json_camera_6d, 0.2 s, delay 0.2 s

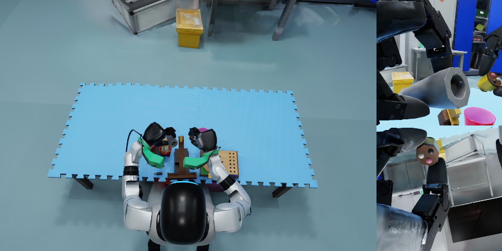R 16 54 1031, -42 -14 89, -38 -87 -32, 21, tips 7 72 124, 3 103 118, -42 46 51. L -78 61 1027, 58 22 79, -68 66 32, 32, tips -6 -69 129, -7 -108 124, -46 -48 60. Camera 1105, 2 -52 -85
{"right": {"position": [0.016, 0.054, 1.031], "rotation": [-0.821, 0.477, -0.313, -0.382, -0.867, -0.319], "gripper": 0.021, "thumb": [0.007, 0.072, 0.124], "index": [0.003, 0.103, 0.118], "middle": [-0.042, 0.046, 0.051]}, "left": {"position": [-0.078, 0.061, 1.027], "rotation": [0.450, 0.720, -0.529, -0.681, 0.659, 0.319], "gripper": 0.032, "thumb": [-0.006, -0.069, 0.129], "index": [-0.007, -0.108, 0.124], "middle": [-0.046, -0.048, 0.060]}}

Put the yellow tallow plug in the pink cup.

{"right": {"position": [0.034, 0.036, 1.069], "rotation": [-0.907, 0.178, -0.381, -0.156, -0.984, -0.088], "gripper": 0.000, "thumb": [0.007, 0.072, 0.124], "index": [0.003, 0.103, 0.118], "middle": [-0.042, 0.046, 0.051]}, "left": {"position": [-0.078, 0.061, 1.026], "rotation": [0.450, 0.719, -0.530, -0.680, 0.660, 0.319], "gripper": 0.000, "thumb": [-0.006, -0.068, 0.129], "index": [-0.007, -0.109, 0.124], "middle": [-0.046, -0.048, 0.060]}}
